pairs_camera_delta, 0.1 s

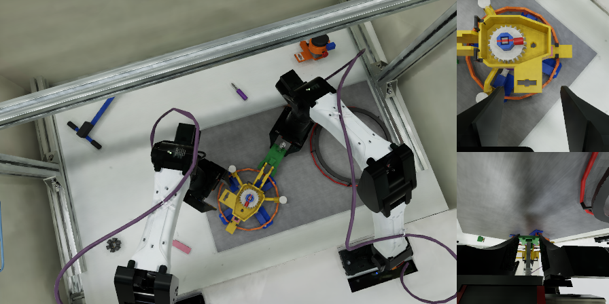R 153 -14 917, -14 40 91, 85 52 -10, 43. L -27 113 826, 29 36 89, -52 84 -17, 69. Camera 956, 0 -19 -98

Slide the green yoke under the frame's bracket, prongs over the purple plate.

R: position x=+0 y=+0 z=+0 grip=-43 | L: position x=+5 y=+2 z=+9 rotation rx=+0.9 ry=+0.0 rz=+0.0 grip=+1
